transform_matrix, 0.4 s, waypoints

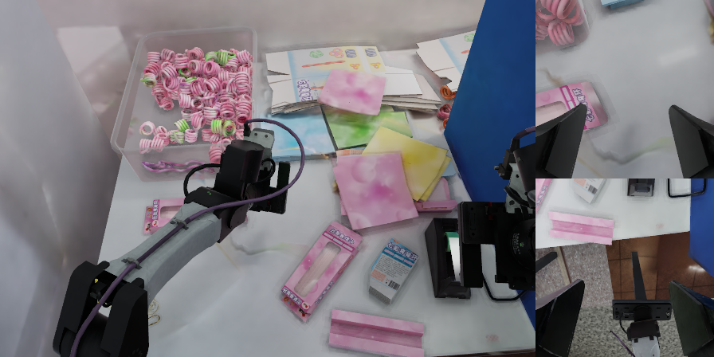R 274 -258 303, 47 0 -88, -2 -100 -1, 87. L 551 94 110, 78 -16 -60, -21 -98 -2, 86. Camera 6 -7 855, 61 9 -79, 5 -100 -7
right matrix: 0.884 -0.016 0.468 0.274 -0.020 -1.000 0.004 -0.258 0.467 -0.013 -0.884 0.303; gripper: 0.087
left matrix: 0.585 -0.208 0.784 0.551 -0.138 -0.978 -0.156 0.094 0.799 -0.017 -0.600 0.110; gripper: 0.086

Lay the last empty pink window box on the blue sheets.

right matrix: 0.884 -0.016 0.468 0.274 -0.020 -1.000 0.004 -0.258 0.468 -0.013 -0.884 0.303
left matrix: 0.544 -0.080 0.835 0.598 -0.056 -0.997 -0.059 0.130 0.837 -0.015 -0.547 0.093; gripper: 0.087
